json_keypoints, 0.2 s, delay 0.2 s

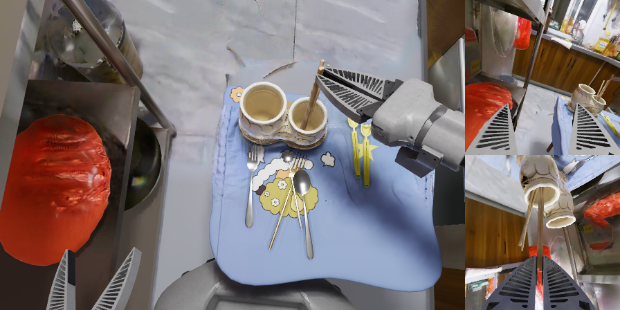R 649 -84 255, 55 75 -36, -76 63 16, 10. L 333 257 230, 92 -1 -38, 11 -95 30, 119. Camera 374 3 857, 22 9 -97, 9 -99 -7
{"right": {"points": [582.8, -174.7, 298.1, 659.8, -93.6, 252.1, 637.3, -75.0, 257.0]}, "left": {"points": [221.6, 258.6, 275.8, 340.3, 191.4, 250.8, 324.8, 323.2, 209.3]}}

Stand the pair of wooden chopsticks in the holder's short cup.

{"right": {"points": [583.6, -174.2, 283.1, 656.9, -89.7, 238.4, 641.7, -77.2, 241.6]}}
